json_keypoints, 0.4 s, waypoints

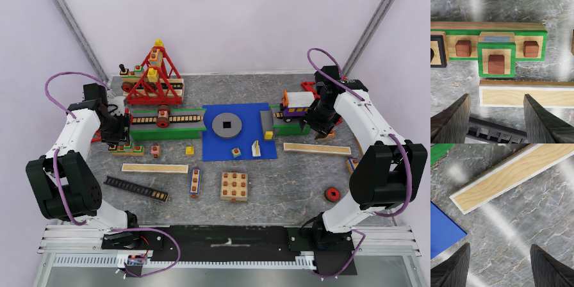R 334 -301 137, 25 -16 -96, -63 -78 -4, 45. L 319 370 109, 34 0 -94, -2 -100 -1, 39. Camera -110 4 850, 49 3 -87, 1 -100 -3
{"right": {"points": [304.2, -282.2, 251.9, 354.5, -275.4, 138.3, 313.3, -326.1, 135.9]}, "left": {"points": [277.9, 370.2, 221.3, 318.8, 340.8, 108.4, 319.7, 400.1, 108.9]}}

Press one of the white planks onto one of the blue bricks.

{"right": {"points": [314.2, -313.1, 215.2, 360.1, -343.9, 103.8, 302.1, -374.3, 107.6]}, "left": {"points": [279.3, 371.0, 220.7, 319.6, 341.6, 107.7, 320.4, 400.4, 107.9]}}
